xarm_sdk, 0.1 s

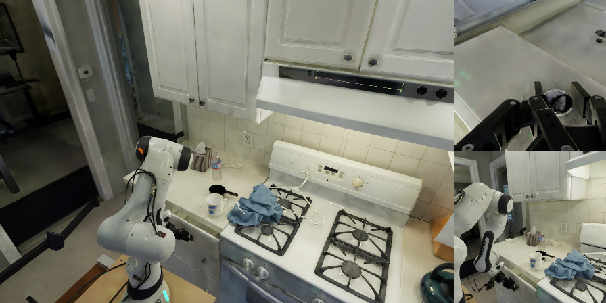R 380 100 -137, 41 -66 -63, 7 71 -70, 32. Camera -342 -504 980, 76 39 -52, 46 -89 0
arm.set_servo_cartesian([379.7, 100.3, -137.0, -132.1, 19.8, -165.2])
arm.set_gripper_position(325)

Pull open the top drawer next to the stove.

arm.set_servo_cartesian([337.2, 100.5, -137.9, -132.6, 19.4, -166.3])
arm.set_gripper_position(0)
